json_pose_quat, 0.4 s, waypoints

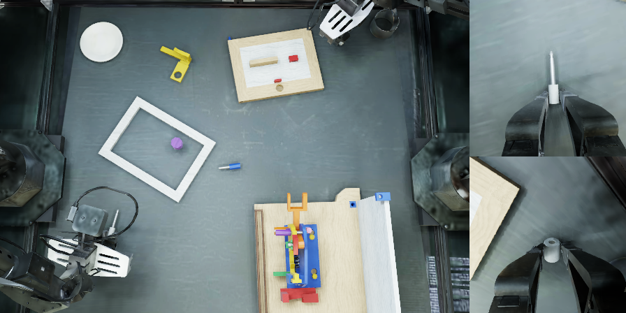R 336 -234 16, 1 1 -100, 71 -71 0, 17. L -118 265 13, 47 -10 -88, -21 -98 -1, 11. Camera -122 3 857, 20 0 -98, 1 -100 0
{"right": {"position": [0.336, -0.234, 0.016], "rotation": [0.004, -0.923, -0.384, -0.008], "gripper": 0.017}, "left": {"position": [-0.118, 0.265, 0.013], "rotation": [0.023, 0.963, -0.105, 0.249], "gripper": 0.011}}

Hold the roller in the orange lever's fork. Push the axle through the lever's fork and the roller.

{"right": {"position": [0.333, -0.238, 0.014], "rotation": [0.001, -0.922, -0.387, -0.002], "gripper": 0.012}, "left": {"gripper": 0.000}}
